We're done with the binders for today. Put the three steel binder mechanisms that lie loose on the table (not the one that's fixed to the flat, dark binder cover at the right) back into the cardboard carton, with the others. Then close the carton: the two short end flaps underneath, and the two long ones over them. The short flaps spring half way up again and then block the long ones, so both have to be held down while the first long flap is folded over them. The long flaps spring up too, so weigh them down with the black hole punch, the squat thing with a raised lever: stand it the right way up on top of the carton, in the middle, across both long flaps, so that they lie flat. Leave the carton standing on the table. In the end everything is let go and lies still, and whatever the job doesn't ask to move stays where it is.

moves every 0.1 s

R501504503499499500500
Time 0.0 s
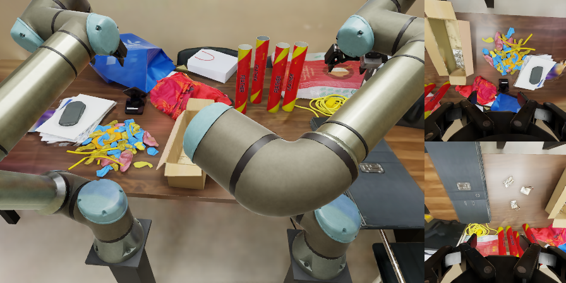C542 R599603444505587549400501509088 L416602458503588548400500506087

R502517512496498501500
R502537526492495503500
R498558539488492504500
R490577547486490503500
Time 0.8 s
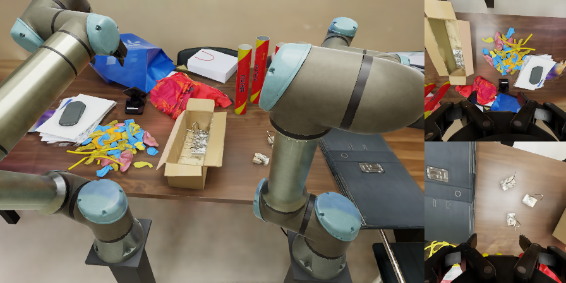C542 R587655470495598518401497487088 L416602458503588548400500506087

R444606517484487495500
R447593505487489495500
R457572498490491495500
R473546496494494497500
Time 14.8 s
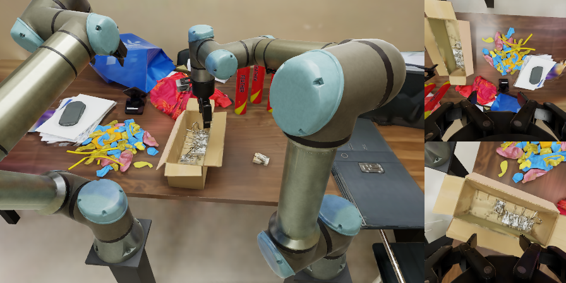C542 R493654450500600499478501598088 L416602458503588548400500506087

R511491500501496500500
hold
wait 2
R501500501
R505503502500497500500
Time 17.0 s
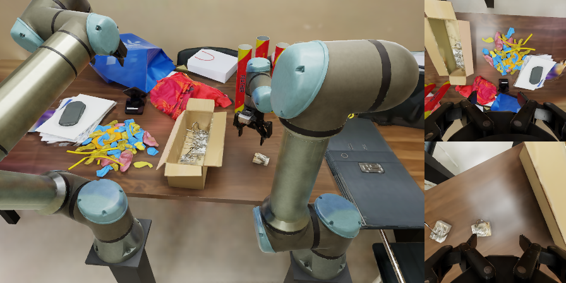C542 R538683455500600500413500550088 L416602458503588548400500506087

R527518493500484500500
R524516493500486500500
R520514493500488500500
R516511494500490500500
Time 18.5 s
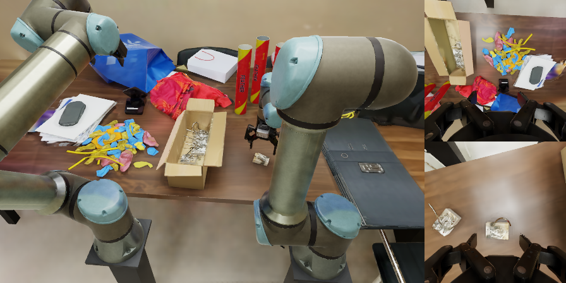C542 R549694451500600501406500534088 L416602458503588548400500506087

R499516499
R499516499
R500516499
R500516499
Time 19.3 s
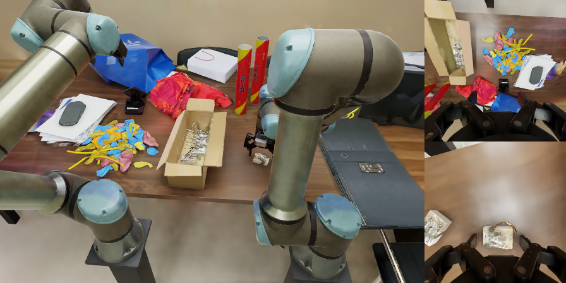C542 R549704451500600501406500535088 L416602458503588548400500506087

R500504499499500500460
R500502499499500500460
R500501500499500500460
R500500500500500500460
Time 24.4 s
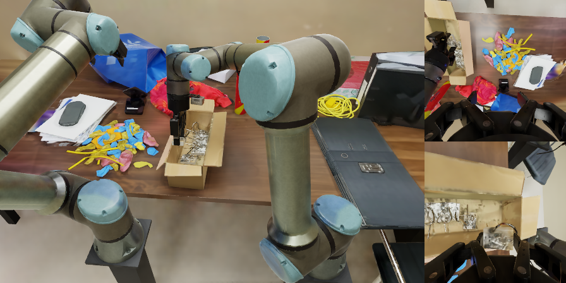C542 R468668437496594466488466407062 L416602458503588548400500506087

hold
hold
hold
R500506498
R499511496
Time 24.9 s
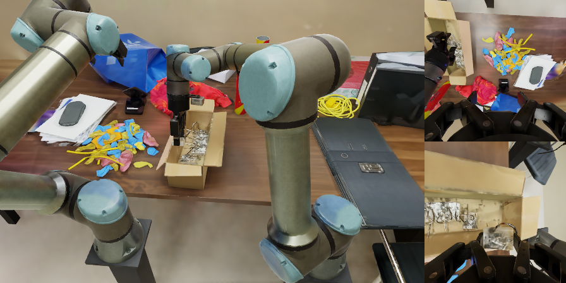C542 R468669437496594466489466407062 L416602458503588548400500506087

R499516495
R499516496
R500516497
R499516497
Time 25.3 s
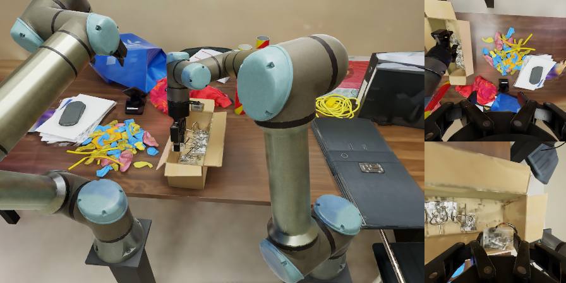C542 R468675436496594466489466407062 L416602458503588548400500506087

R499516496
R499517496
R500516496
R500516497
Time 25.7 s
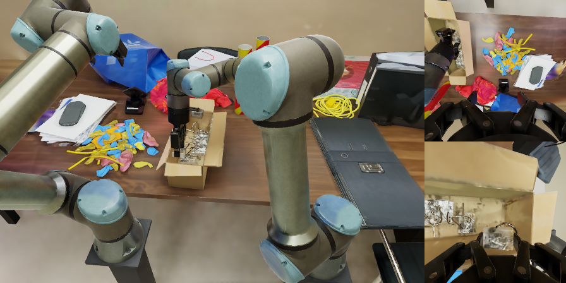C542 R468680435496594466489466407062 L416602458503588548400500506087

R500516497
R500517497
R500517496
R500516496
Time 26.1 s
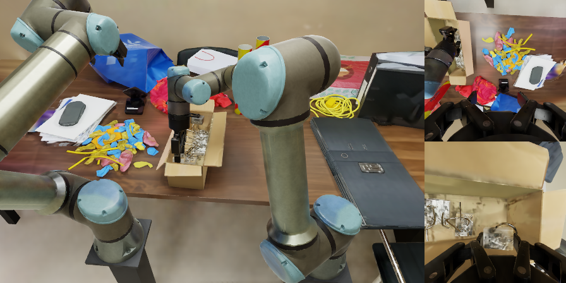C542 R468686433496594466489466407062 L416602458503588548400500506087

R499516496
R499516497
R499517496
R500516497
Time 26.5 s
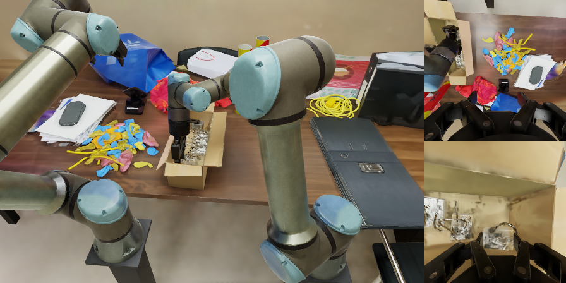C542 R467692432496594466489466407062 L416602458503588548400500506087

R500516496
R500516497
R500517496
R500516496
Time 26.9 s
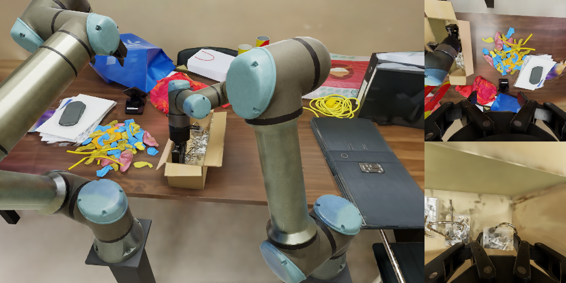C542 R467698431496594466489466407062 L416602458503588548400500506087

R500512497
R500508498
R500503499500501500514
R500502499500501500512
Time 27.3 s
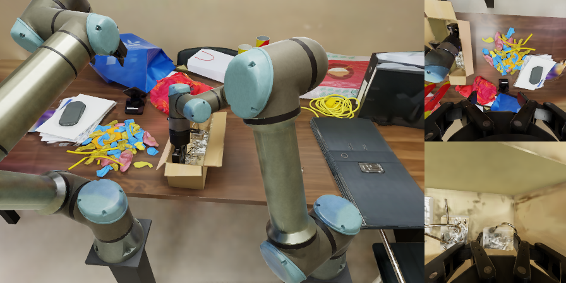C542 R467700430496594466488466407065 L416602458503588548400500506087

R500500500500500500512
R500500501500500500507
hold
hold
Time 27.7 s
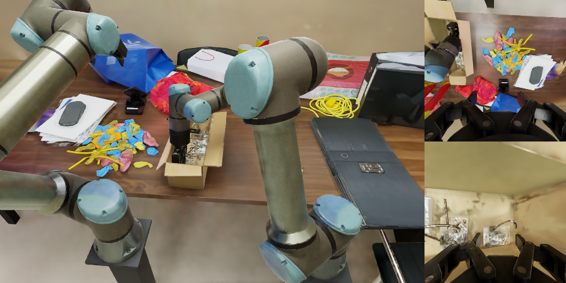C542 R467700430496594466488466407074 L416602458503588548400500506087

hold
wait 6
R500491501
R500482503
R501465507
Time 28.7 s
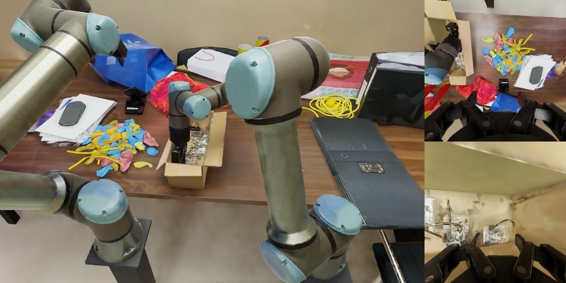C542 R467697431496594466488465407074 L416602458503588548400500506087

R501455510
R501444512
R501440512
R510439511502497501488
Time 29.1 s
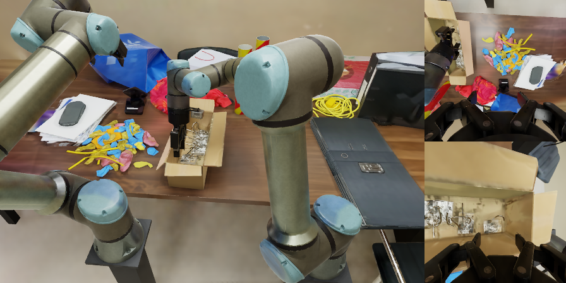C542 R468677435496594466488466407074 L416602458503588548400500506087

R519440509504493501488
R532450505506488501489
R539458502508486502500
R529478500505490501500
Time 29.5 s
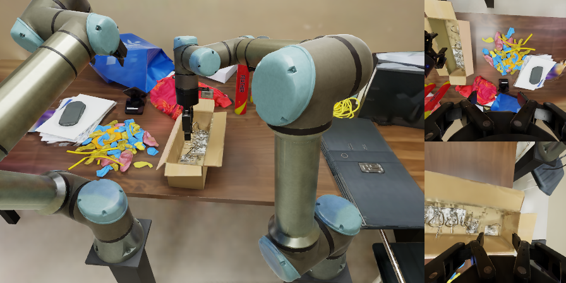C542 R479660437498596472502472404062 L416602458503588548400500506087

R513490499503496501500
hold
hold
hold
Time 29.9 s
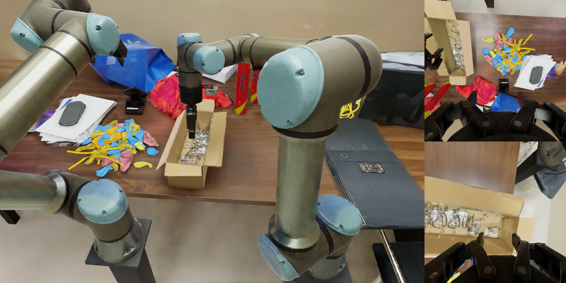C542 R481659437499596474504474404062 L416602458503588548400500506087

hold
R502500501
R509502505500499501500
R521506511501497502500
R533509517503495503500
R544511521504494504500
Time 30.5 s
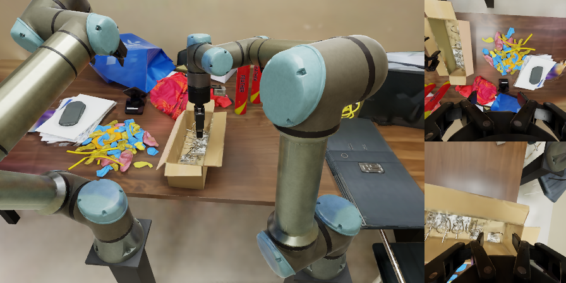C542 R489661441497597476508476403062 L416602458503588548400500506087

R554513523505493504500
R562516522505493504500
R569518519506492504500
R574520516506491503500
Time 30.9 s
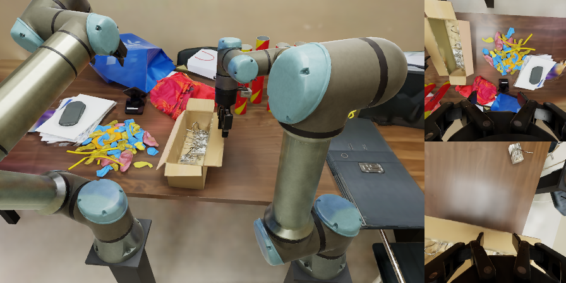C542 R512667448494598482519483403062 L416602458503588548400500506087

R577521511507490503500
R578523505507489502500
R577523499507489501500
R575523493507489500500
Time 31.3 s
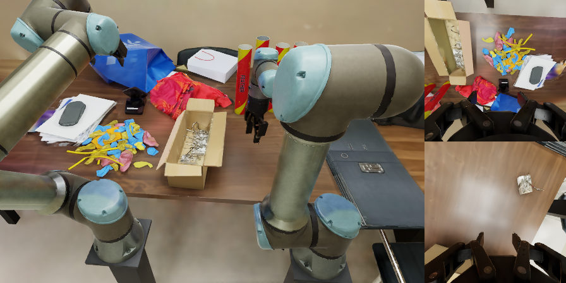C542 R540675449494599489532492406062 L416602458503588548400500506087

R571522488507490499500
R566522483506490499500
R560521481505491498500
R552520479504491498500
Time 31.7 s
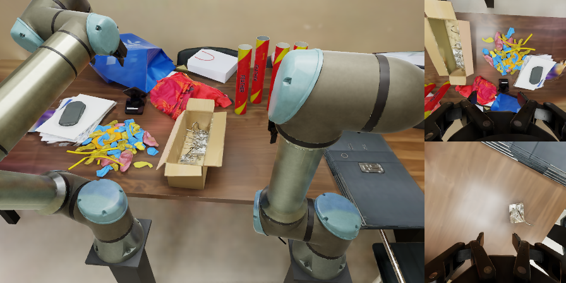C542 R563683443496600496544498410062 L416602458503588548400500506087

R545518479504492498500
R536516480503493498500
R529513482502495498500
R520510486501496498500
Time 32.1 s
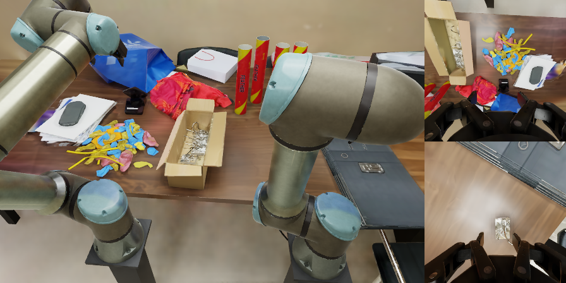C542 R576689436499600499551500414062 L416602458503588548400500506087

R513506491
R505503497
hold
hold
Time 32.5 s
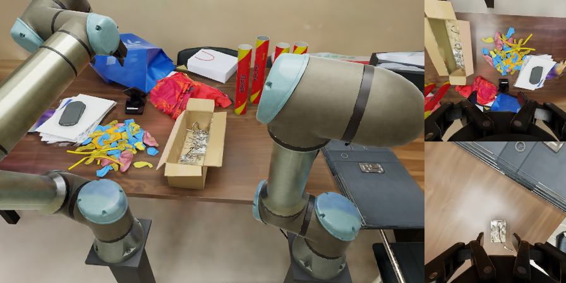C542 R578690435499600500552500415062 L416602458503588548400500506087

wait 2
R501505499500499500500
R501510498500498500500
R501515497
R501515498
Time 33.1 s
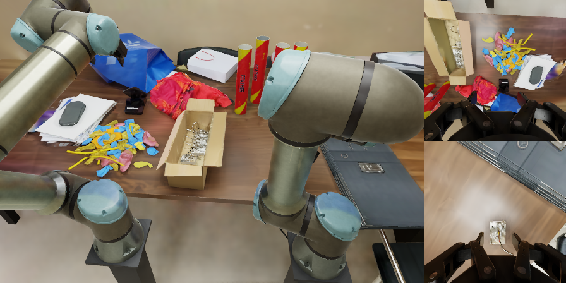C542 R578693434499600500553500416062 L416602458503588548400500506087

R501515498
R500514499
R500515499
R500515500
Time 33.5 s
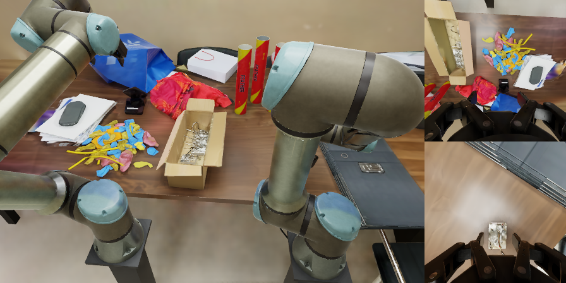C542 R578698434499600500553500415062 L416602458503588548400500506087

R500515499
R500514500
R500511499
R500507500
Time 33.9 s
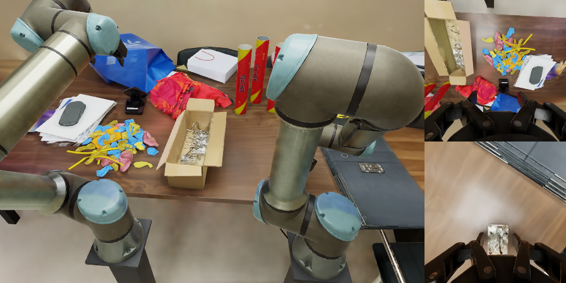C542 R578703434499600500553500415062 L416602458503588548400500506087

R500503499500500500460
R500502500500500500460
R500501499500500500460
R500500500500500500460
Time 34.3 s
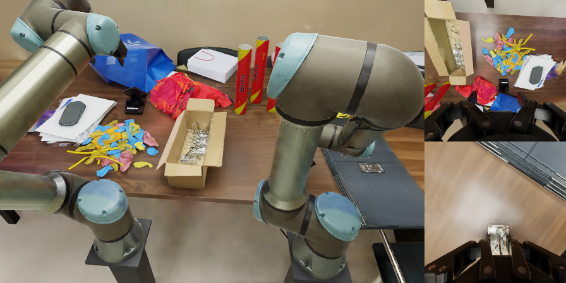C542 R578704434499600500553500415032 L416602458503588548400500506087

R499500499500500500468
R499500499500500500469
R500500499500500500469
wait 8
R500492500
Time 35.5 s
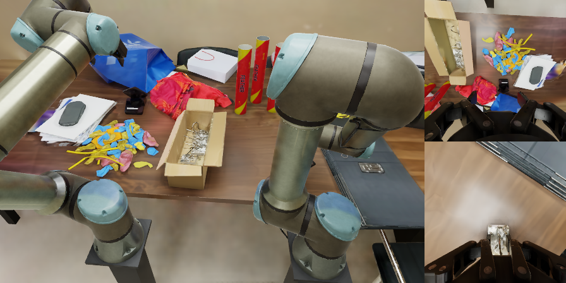C542 R578703434499600500553500415031 L416602458503588548400500506087

R500483501
R498467502
R496458502
R486450501501504500490
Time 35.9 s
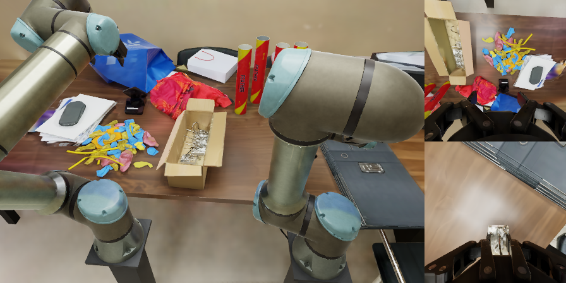C542 R577692434499600500553500415031 L416602458503588548400500506087

R479448502500508501490
R467452502500514501490
R461457503500517502490
R454463501500519502490
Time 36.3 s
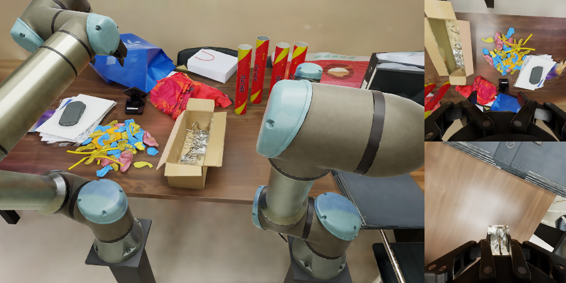C542 R565675434498600499538500407031 L416602458503588548400500506087

R453464502500519503490
R453464502500519502490
R453464502500519502490
R457467502500517502490
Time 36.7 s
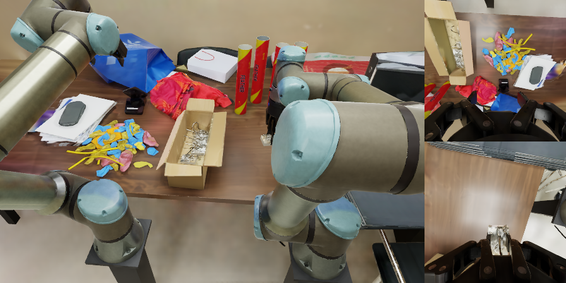C542 R548663434495600500514501401031 L416602458503588548400500506087

R461471502500516503490
R477483502500509502490
R490492501500504501490
hold
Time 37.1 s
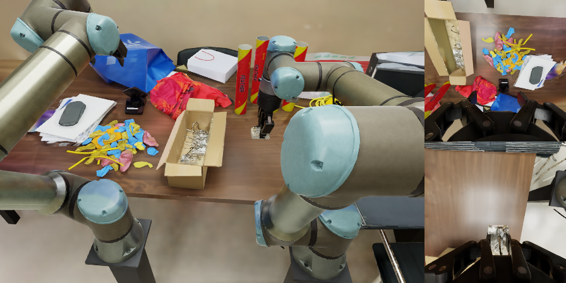C542 R541657435493600501504501400031 L416602458503588548400500506087

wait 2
R496500502
R486501506500501500490
R470504511500503500490
R454507514500504500490
R440510513500505500490
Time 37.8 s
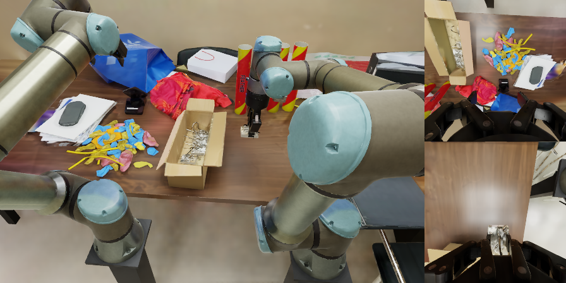C542 R529659439493600501500501400031 L416602458503588548400500506087

R430513510500506500490
R423517505500506501490
R420520499500506501490
R422520493500505501490
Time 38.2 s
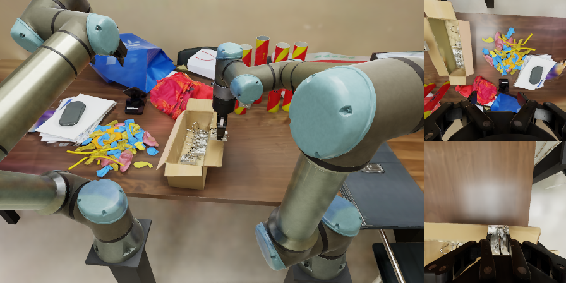C542 R505664441492600501493501400031 L416602458503588548400500506087

R430519489499505501490
R445516488499504501490
R464511491
R484505495
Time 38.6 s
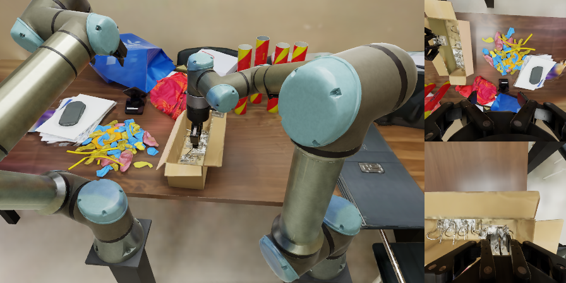C542 R483670437491600501488500401031 L416602458503588548400500506087

R496501499
hold
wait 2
R500506500
R500511500
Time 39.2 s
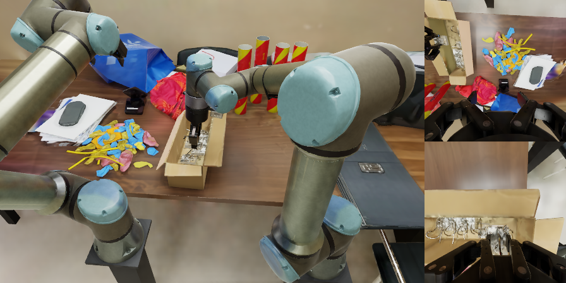C542 R483671437491600501488500401031 L416602458503588548400500506087

R501516500
R501516500
R501517500
R500517500
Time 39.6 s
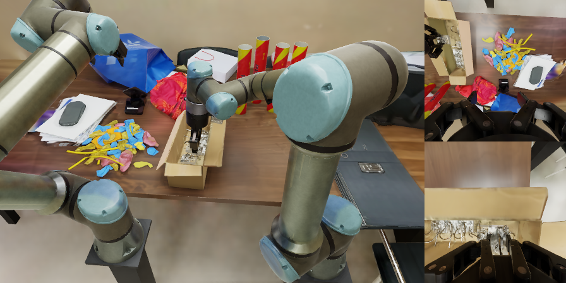C542 R483676437491600501488500401031 L416602458503588548400500506087

R500517500
R500516499
R501516499
R501516499
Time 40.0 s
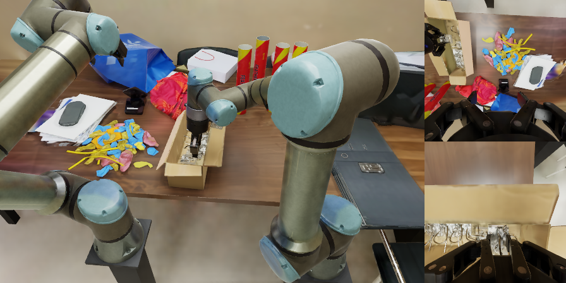C542 R483682437491600501488500401031 L416602458503588548400500506087

R500517500
R500517500
R500517500
R501516499
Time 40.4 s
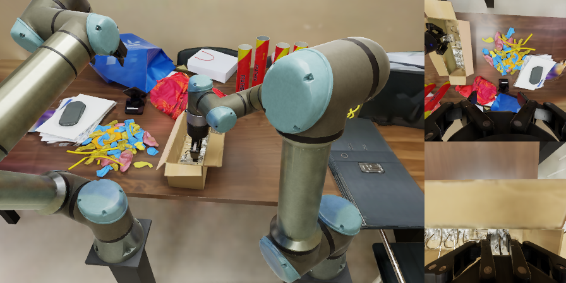C542 R483687437491600501488500401031 L416602458503588548400500506087

R500516499
R500516499
R500517500
R501516499
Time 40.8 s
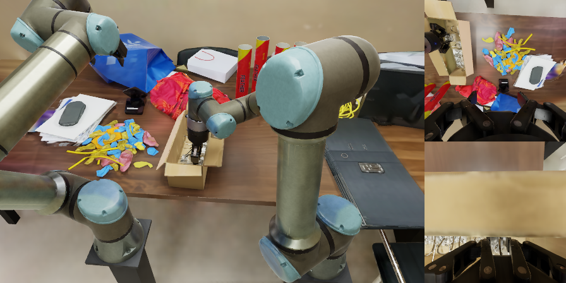C542 R483693437491600501488500401031 L416602458503588548400500506087

R501516499
R501516499
R500517500
R500517500
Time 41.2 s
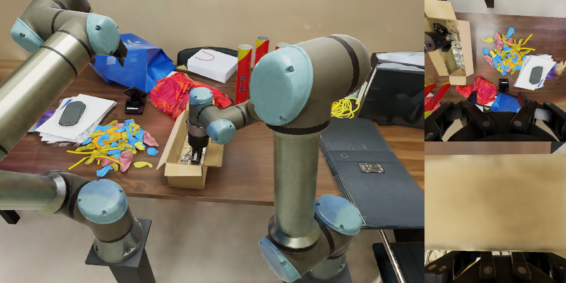C542 R483698437491600501488500401031 L416602458503588548400500506087

R500512500
R500508499
R500503499500500500517
R501503499500500500517
